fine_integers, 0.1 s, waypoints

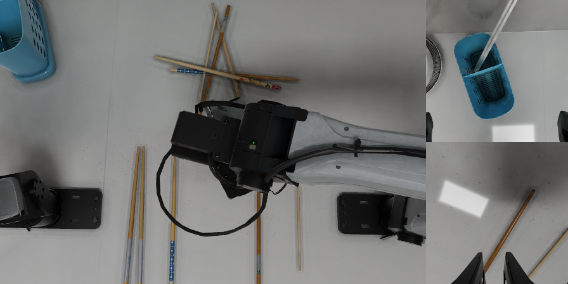R 66 -44 83, 0 -1 -100, 45 -89 1, 18. L 278 352 294, 45 -2 -89, -2 -100 1, 98. Camera -2 6 712, 18 1 -98, 2 -100 -1
6644,-4428,8256,30463,7207,-108,1771,27798,35243,29432,30436,-285,7188,9820

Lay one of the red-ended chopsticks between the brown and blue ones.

10218,-3187,8170,29574,10397,-350,1777,27784,35247,29440,30432,-278,7188,9820
